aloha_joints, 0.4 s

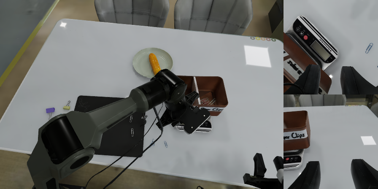R joints -1 14 -8 -9 17 10, 191 -289 177, 95 0 -32, 1 -100 3, 36. L joints -48 110 -97 -10 65 92, 295 -45 143, 10 -28 -96, -69 67 -27, 23. Camera 4 35 733, 52 9 -85, 18 -98 0
[-0.830, 1.925, -1.691, -0.176, 1.131, 1.611, 0.28, -0.012, 0.239, -0.146, -0.155, 0.305, 0.168, 0.43]

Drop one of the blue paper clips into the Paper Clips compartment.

[-0.940, 2.044, -1.502, -0.011, 1.124, 1.838, 0.27, -0.012, 0.239, -0.146, -0.155, 0.305, 0.168, 0.43]
